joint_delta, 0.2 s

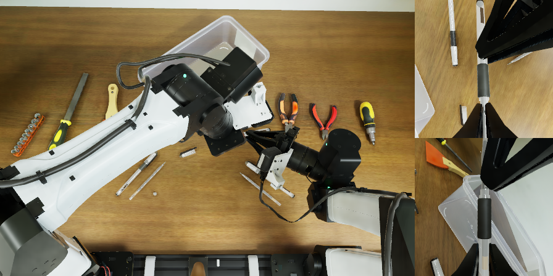R joints -1 86 11 58 -59 -66, 276 -104 140, 49 86 -15, 61 -21 77, 10. L joints -47 102 88 -58 6 20, 264 -52 177, 13 -30 -94, -93 -38 -1, 3. Camera 39 -1 747, 36 -1 -93, 1 -100 1

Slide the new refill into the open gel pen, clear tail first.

R500500500500500500490 L500501501500500500497
